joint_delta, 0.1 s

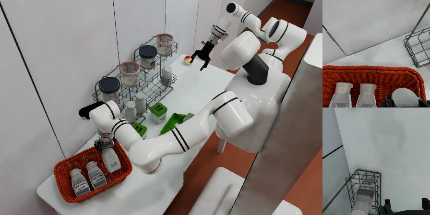R joints 23 79 -78 -61 81 91 74, 378 -322 179, 25 50 -83, -96 1 -28, 61. L joints -28 -70 106 78 -71 -73 6, 421 346 160, 31 -12 -94, -38 -92 -1, 41. Camera -144 757 1102, 39 -56 -73, -82 -58 1

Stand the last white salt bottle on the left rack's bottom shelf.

R500500500500500500500501 L534555453609488485428490
